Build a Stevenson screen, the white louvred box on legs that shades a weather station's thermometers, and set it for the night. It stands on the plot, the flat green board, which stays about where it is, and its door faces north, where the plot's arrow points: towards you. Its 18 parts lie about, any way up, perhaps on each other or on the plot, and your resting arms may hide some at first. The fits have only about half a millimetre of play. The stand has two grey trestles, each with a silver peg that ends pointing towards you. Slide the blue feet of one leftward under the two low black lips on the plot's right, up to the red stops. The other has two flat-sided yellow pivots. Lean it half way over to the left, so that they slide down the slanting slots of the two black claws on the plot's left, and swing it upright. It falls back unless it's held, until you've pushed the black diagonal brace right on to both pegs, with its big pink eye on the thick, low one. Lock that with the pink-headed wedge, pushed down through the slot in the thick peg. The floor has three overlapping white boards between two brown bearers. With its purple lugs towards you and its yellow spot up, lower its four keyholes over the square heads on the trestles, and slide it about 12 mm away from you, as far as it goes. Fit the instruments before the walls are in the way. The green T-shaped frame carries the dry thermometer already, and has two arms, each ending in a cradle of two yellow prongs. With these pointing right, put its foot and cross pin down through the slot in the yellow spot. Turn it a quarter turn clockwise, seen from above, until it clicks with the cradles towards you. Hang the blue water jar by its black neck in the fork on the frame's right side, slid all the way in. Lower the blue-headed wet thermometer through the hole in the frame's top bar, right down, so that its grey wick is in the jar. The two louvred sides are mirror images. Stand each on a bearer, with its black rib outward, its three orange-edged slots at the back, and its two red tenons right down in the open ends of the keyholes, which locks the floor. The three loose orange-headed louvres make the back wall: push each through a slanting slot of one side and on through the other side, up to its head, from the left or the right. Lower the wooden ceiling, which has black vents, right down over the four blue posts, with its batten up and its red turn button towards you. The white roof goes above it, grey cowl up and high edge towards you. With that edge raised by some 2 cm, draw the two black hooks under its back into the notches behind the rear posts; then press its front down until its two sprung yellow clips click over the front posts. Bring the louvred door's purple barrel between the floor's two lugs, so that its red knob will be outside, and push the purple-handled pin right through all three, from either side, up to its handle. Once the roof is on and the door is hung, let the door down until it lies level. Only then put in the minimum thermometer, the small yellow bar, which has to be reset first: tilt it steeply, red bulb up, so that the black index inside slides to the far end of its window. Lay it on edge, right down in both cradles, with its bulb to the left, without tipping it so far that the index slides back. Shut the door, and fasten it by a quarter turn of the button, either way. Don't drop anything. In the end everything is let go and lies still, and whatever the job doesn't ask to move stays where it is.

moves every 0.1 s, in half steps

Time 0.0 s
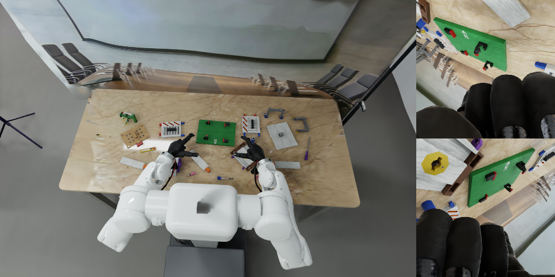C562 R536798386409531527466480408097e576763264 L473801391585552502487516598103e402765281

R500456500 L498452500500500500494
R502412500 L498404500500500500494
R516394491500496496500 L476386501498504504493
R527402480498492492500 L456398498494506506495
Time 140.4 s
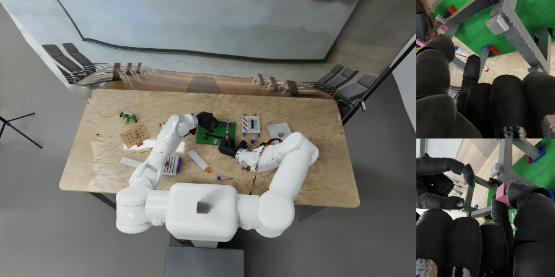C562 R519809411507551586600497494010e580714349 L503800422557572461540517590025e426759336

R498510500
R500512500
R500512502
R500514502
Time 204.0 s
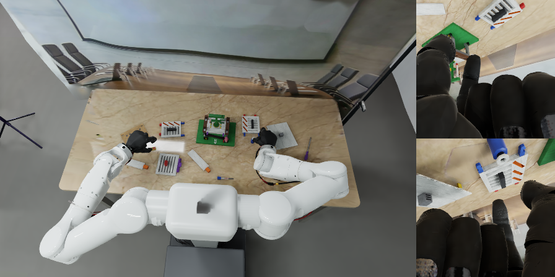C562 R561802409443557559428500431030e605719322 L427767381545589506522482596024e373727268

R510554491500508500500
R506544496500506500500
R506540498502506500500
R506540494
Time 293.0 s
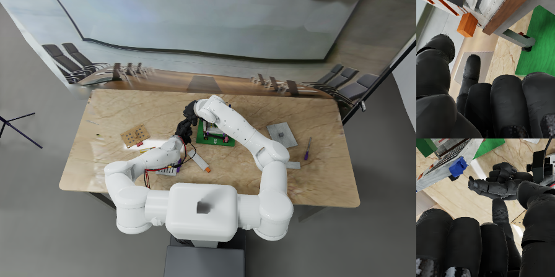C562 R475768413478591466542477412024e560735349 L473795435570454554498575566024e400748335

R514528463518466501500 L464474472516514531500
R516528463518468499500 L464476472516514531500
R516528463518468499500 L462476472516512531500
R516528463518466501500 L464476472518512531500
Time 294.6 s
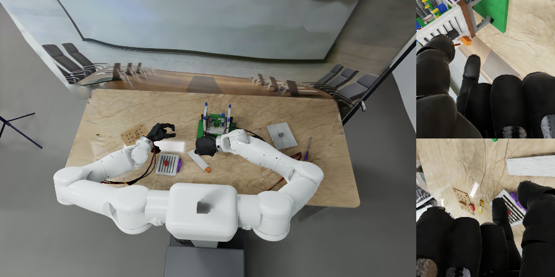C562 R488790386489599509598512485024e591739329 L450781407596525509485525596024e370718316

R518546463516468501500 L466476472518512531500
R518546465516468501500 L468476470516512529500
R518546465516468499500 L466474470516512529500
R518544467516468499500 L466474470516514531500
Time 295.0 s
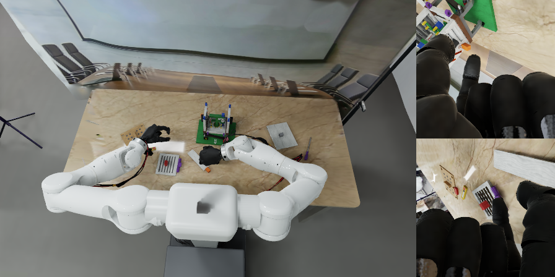C562 R491799379485597519598514511024e594737326 L444778400589546503491511599024e367712308

R518542469518468499500 L466474472518514531500
R518542471518470499500 L468474472518512531500
R518542469516470499500 L468474472516512531500
R518542469516468499500 L468472472518512531500
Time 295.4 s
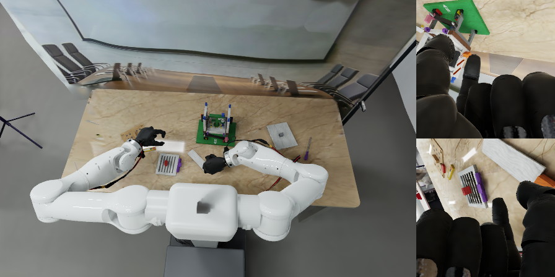C562 R494807372479594527593511535024e595737326 L438774392576566500501498600024e365706299

R518544469518468501500e500508494 L469472474518512531500
R518542471518470501500e498510494 L470474472516512529500
R511528479508484500500 L479478485511508515500
R507524482508486500500 L481482487509506514500
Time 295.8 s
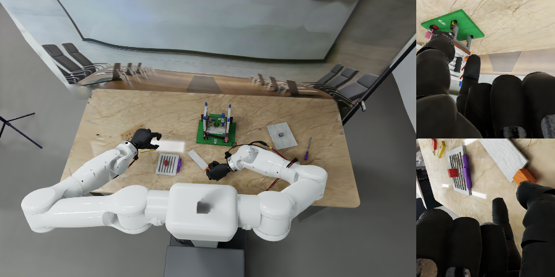C562 R497813368473590533585506552024e595737325 L433771387563577501510491599024e364701291

R507524480512480501500 L481482485511508519500
R509526477508480500500 L483480485511508517500
R505518486504488500500 L488484493509504512500
R500508494 L490488495507504510500
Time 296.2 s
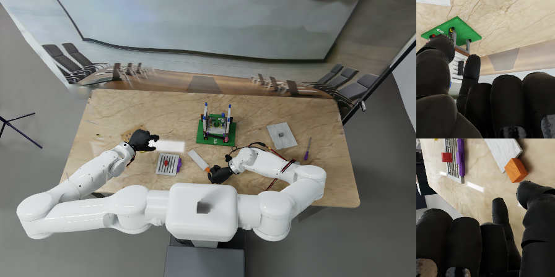C562 R499817365469588535579504561024e594738325 L430770384555583503515487598024e365699287

L490488493507504512500
L490488493507504510500
L490488493507504510500
L490488493507504510500
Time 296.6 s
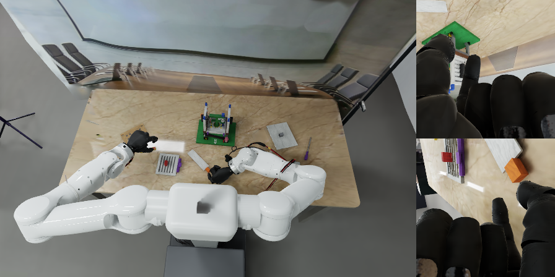C562 R498817364469588535579503561025e594738325 L428768382548588504520484597024e365697283

L492488492507504510500
L494490496504502506500
L496492500
L498496502
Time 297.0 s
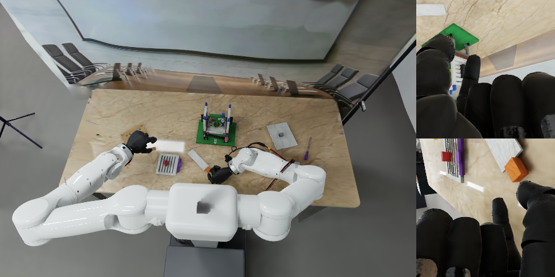C562 R498817364469588535579503561025e594738326 L427767381545589506522483596024e366696282

L498496502
L498496502
L500496502
L500496502
L498496502
L498496502
L498496502
L498496502
L498496502
L500496502
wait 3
R487516519
R474532535
R481522525
R491514517
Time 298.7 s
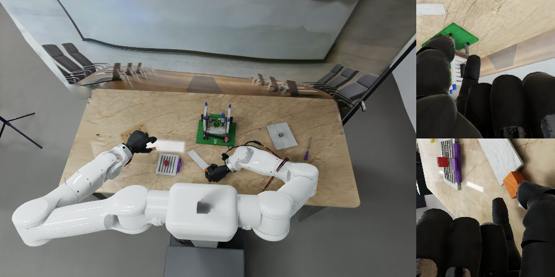C562 R495822369469588535579503562025e589741329 L427767381545589506522483596024e366696281

R489514517
R491512511
R498508504
R502506498500500500492
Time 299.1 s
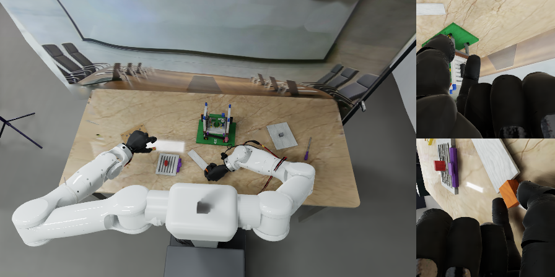C562 R494824370469588535579503562024e587742330 L427767381545589506522483596024e366696281

R502506496500500500492
R502504496500500500480
R502502500500500500483
R500500502500502500490
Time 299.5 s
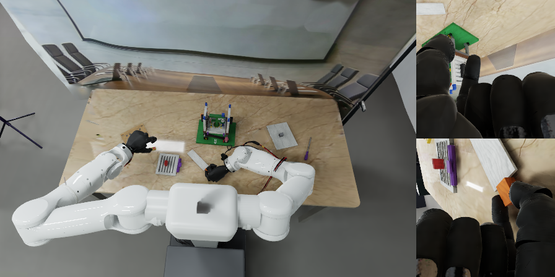C562 R494825370469588535578504562014e587742330 L427767381545589506522483596024e366696281

R500500502500502500490
R500500502500500500491
R500482500
R500464502
R500452506
R500450508
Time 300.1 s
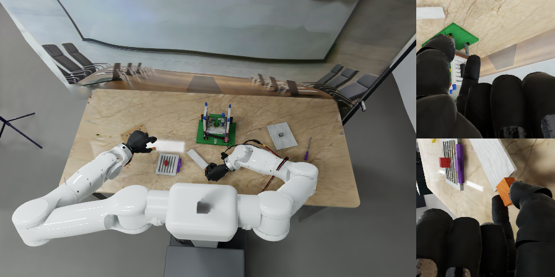C562 R494819369469589534578504562014e589740329 L427767381545589506522483596024e366696281

R500468506
R500486506
R500494504
R500494504
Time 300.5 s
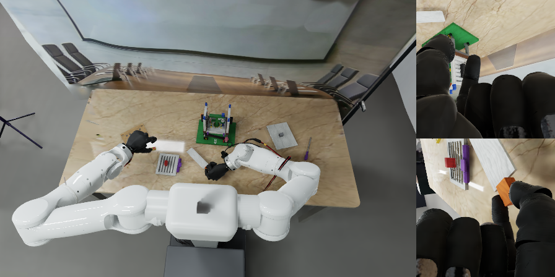C562 R494817369469589534578504562014e590739329 L427767381545589506522483596025e366696281

R500496506
R500496506
R500496506
R500496504
R500496504
R500496504
R500496504
R500496504
R500498504
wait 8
R514462499492510504491
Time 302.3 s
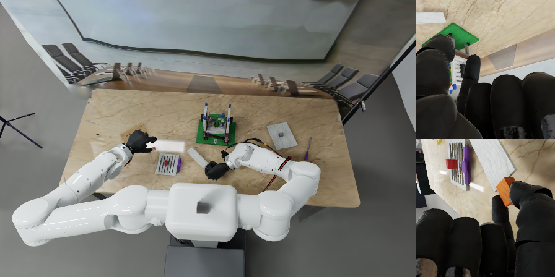C562 R494815369469589534579505561014e591738328 L427767381545589506522483596025e366696281

R528426498482520509491
R536410502482524509491
R532412498482524509491
R532410496482522509491
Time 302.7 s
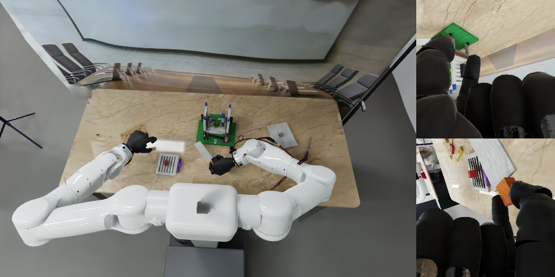C562 R501798369468591526588518544014e601731321 L427767381545589506522483596025e366696281

R532410496482522509491
R534410498482522509491
R534412498482522509491
R534418500480524509491
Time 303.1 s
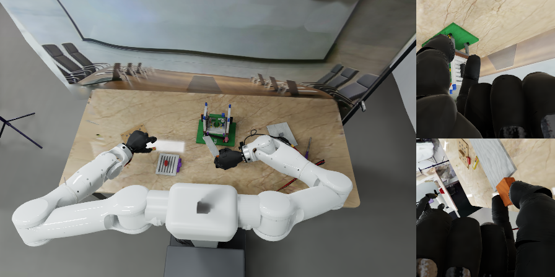C562 R508779369465592518592530525014e608724312 L427767381545589506522483596025e366696281

R534424500478524509491
R534442504478524509491
R532456506480522509491
R528474506480520507491
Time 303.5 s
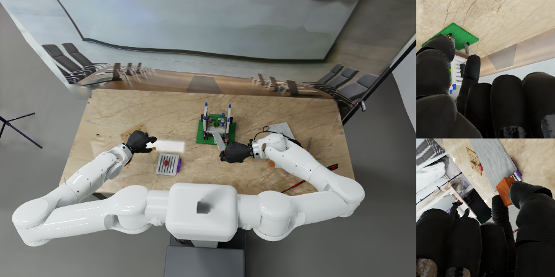C562 R514768370461591509592539503014e612718305 L427767381545589506522483596025e366696281

R526482507480518507491
R526490507478518507491
R527498511478520507491
R529504512478522507491
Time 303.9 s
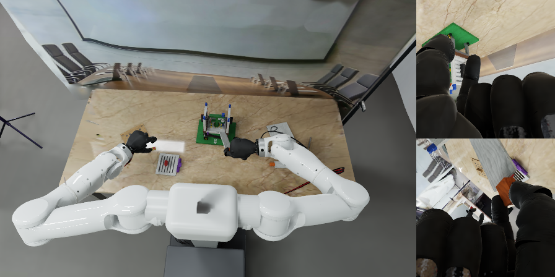C562 R519765372456590501588544484014e613715301 L427767381545589506522483596025e366696281

R529506510476520507491
R529506510474520507491
R529504512476520507491
R531506510476520505491
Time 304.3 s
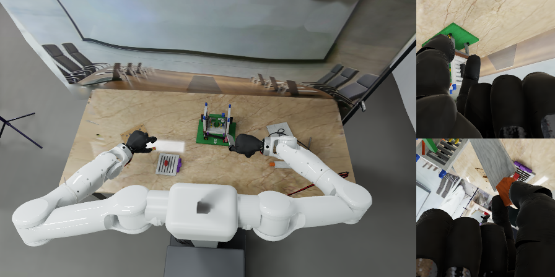C562 R525765375450586493581545463014e614714299 L427767381545589506522483596025e366696281

R529506510476522507491
R529506510476522507491
R529506510476520507491
R529506510476520507491
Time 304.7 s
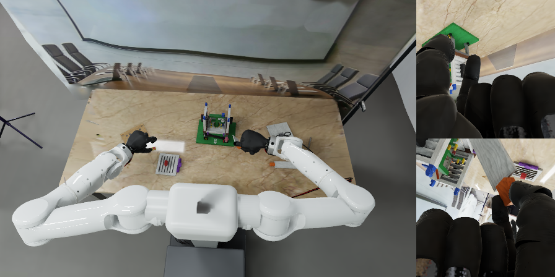C562 R531764378442581487571542444014e615712296 L427767381545589506522483596025e366696281

R529508510474520507491
R529508508474520507491
R529508508476520507491
R529508508476520507491
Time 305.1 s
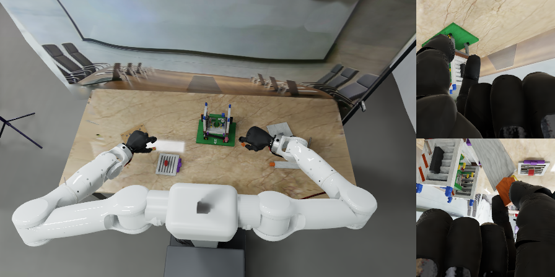C562 R536764381435574483559535427014e615711295 L427767381545589506522483596025e366696281

R529508508474520507491
R529508508474520507491
R529508510476520507491
R527506511476520507491
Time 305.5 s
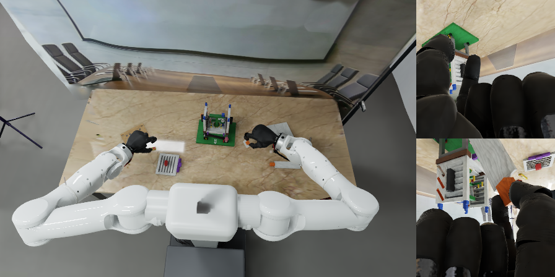C562 R542765384428566480545523414014e615710293 L427767381545589506522483596025e366696281

R529506510476520507491
R529504510478520509491
R529504512478520509491
R529506510479518511491
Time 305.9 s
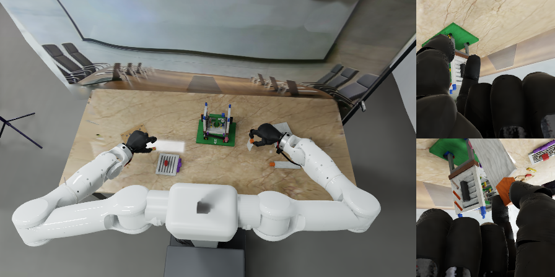C562 R547765386420557481530511405014e616709292 L427767381545589506522483596025e366696281

R531504512479518513491
R531506512479518515491
R531506510479516515491
R531508510479516517491
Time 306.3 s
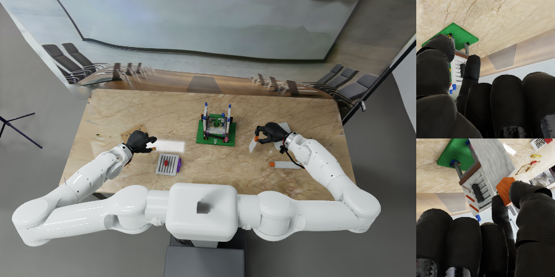C562 R553764390411544485517500401014e616709292 L427767381545589506522482596025e366696281

R531508510481516517491
R529510510481516519491
R529508510481516521491
R529510508483516521491
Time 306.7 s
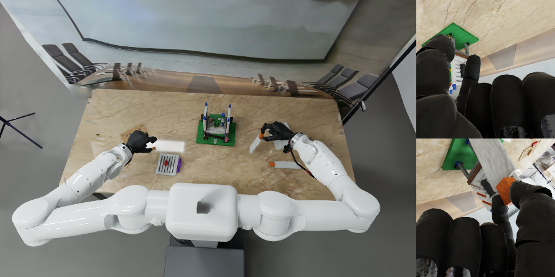C562 R560764393404528492506489401014e616709292 L427767381545589506522482596025e366696281

R529510508483516521491
R529510508481514521491
R529510510481514521491
R529510510481516521491
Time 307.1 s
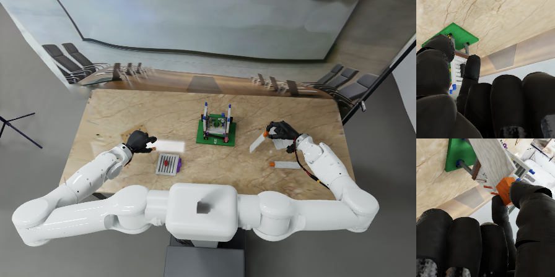C562 R566764396401511501497477403014e615710292 L427767381545589506522482596025e366696281

R527510511481516521491
R529510510483516521491
R529510510483516523491
R529512508481516521491
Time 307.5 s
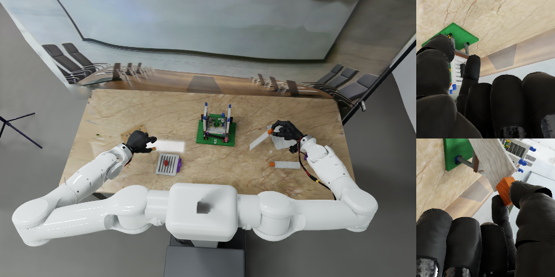C562 R571764399401496511491466406014e615711293 L427767381545589506522482596025e366696281

R527512509481514521491
R527508511481514521491
R527510511481516521491
R527508511481516521491
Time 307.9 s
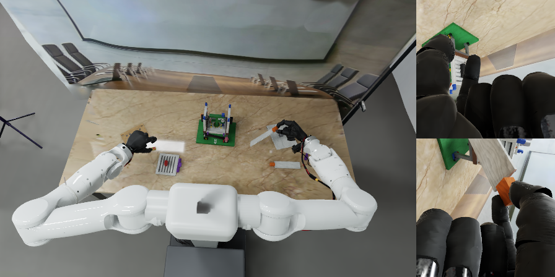C562 R577764402405482524487453413014e615711293 L427767381545589506522482596025e366696281

R527510509481514521491
R527510509483514521491
R527510511483516521491
R527510511481516523491
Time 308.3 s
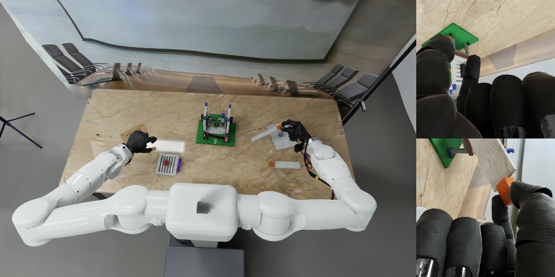C562 R584764405413470540486439422014e615712294 L427767381545589506522482596025e366696281

R527508511481514523491
R527508511483514521491
R527506513483516521491
R523506513485514521491
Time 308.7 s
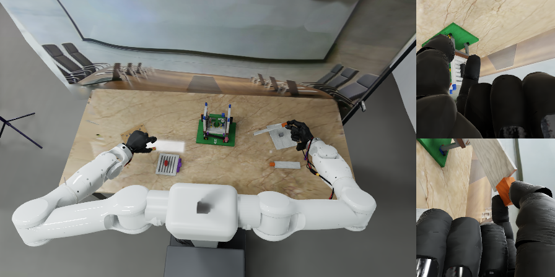C562 R590765408425462553489428432014e615712294 L427767381545589506522482596025e366696281

R521506513487514519491
R521510517487516521491
R523510521487516521491
R524514531487518523491
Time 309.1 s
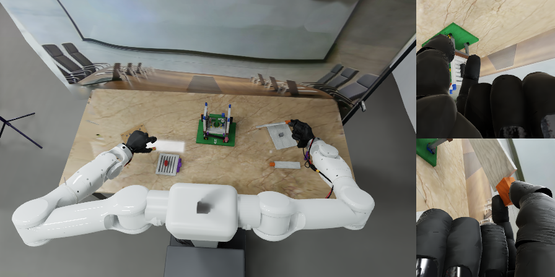C562 R595766412438456565493420440014e615714296 L427767381545589506522482596025e366696281

R526516541489522527491
R506524544493520522491
R490530541497516518491
R466534536497512514491e485544523
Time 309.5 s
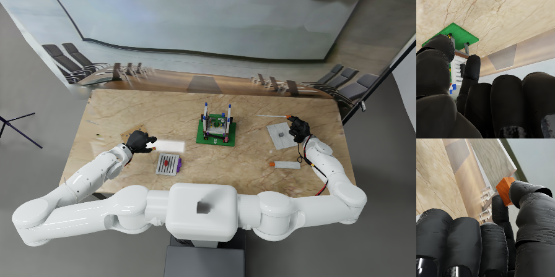C562 R596770421455450574498417444014e613719301 L427767381545589506522482596025e366696281

R452540533496508508491e483544523
R463526516
R459526512
R449532515
